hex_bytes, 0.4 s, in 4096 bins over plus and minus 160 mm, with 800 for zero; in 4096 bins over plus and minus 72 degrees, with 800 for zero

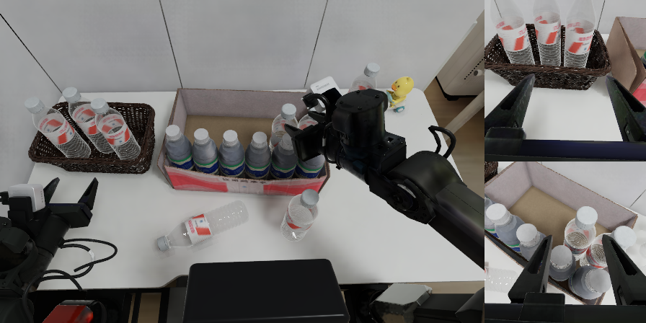R 113 444 343, -39 49 78, 87 -7 48, 51. L -338 521 247, 3 25 97, 100 -3 -2, 75. Camera 708, 0 87 49, 100 0 0

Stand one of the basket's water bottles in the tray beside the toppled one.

5816BF40A8FE7F27D447EB848ABB317D770D82D478
